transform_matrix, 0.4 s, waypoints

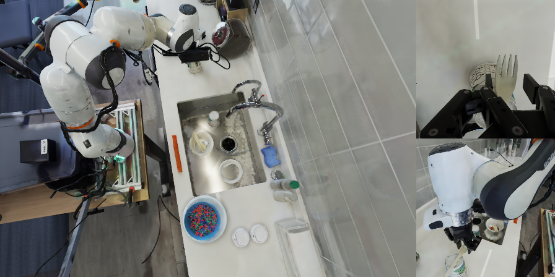R 453 378 297, -2 -1 -100, -100 1 2, 45. Camera 433 -297 1244, 4 24 -97, 99 -16 0
matrix: -0.008 -1.000 -0.023 0.453 -1.000 0.009 -0.012 0.378 0.013 0.023 -1.000 0.297; gripper: 0.045

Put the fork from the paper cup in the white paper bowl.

matrix: -0.016 -1.000 0.001 0.455 -1.000 0.016 0.000 0.377 0.000 -0.001 -1.000 0.294
